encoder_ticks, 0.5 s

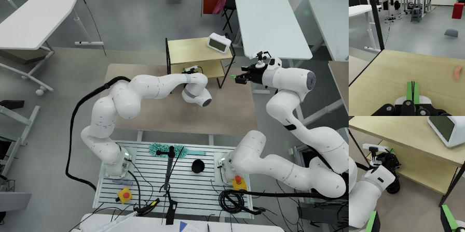R joints 58 -83 -38 -151 -33 128 -4, 384 -322 401, 58 57 -58, 69 -72 0, 82. L joints -37 33 -26 -96 95 93 -123, 575 -42 174, 88 43 -21, 44 -90 0, 1. Camera -232 -16 1139, 42 2 -91, 5 -100 0
2708,1109,1617,334,1670,3504,2007,82,1624,2420,1758,951,3128,3105,651,1

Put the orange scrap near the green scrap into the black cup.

2708,1109,1617,334,1670,3504,2007,82,1570,2422,1742,948,3094,3047,636,1
